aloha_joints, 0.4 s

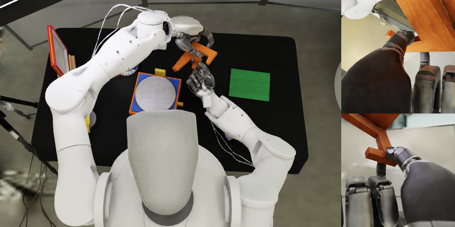R joints 44 -32 16 68 37 41 9, 525 -98 225, 28 24 93, -56 -75 36, 10, tips -38 -87 194, -37 -103 194, -22 -79 98, -2 -81 91, 17 -86 81. L joints 94 -18 3 64 -71 26 13, 513 -113 329, -32 -53 -78, 81 -58 7, 25, tips -42 80 194, -42 114 195, -24 80 97, -4 80 92, 15 86 82. Camera -12 -11 1218, 31 1 -95, 3 -100 0
[1.642, -0.313, 0.059, 1.124, -1.247, 0.453, 0.233, 0.26, -0.042, 0.080, 0.194, -0.042, 0.114, 0.195, -0.024, 0.080, 0.097, -0.004, 0.080, 0.092, 0.015, 0.086, 0.082, 0.772, -0.566, 0.285, 1.189, 0.654, 0.719, 0.165, 0.10, -0.038, -0.087, 0.194, -0.037, -0.103, 0.194, -0.022, -0.079, 0.098, -0.002, -0.081, 0.091, 0.017, -0.086, 0.081]

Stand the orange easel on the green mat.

[1.642, -0.311, 0.059, 1.119, -1.248, 0.452, 0.240, 0.29, -0.042, 0.080, 0.194, -0.042, 0.114, 0.195, -0.024, 0.080, 0.097, -0.004, 0.080, 0.092, 0.015, 0.086, 0.082, 0.772, -0.568, 0.286, 1.189, 0.660, 0.718, 0.160, 0.00, -0.038, -0.087, 0.195, -0.037, -0.103, 0.194, -0.022, -0.079, 0.098, -0.002, -0.081, 0.091, 0.017, -0.086, 0.081]
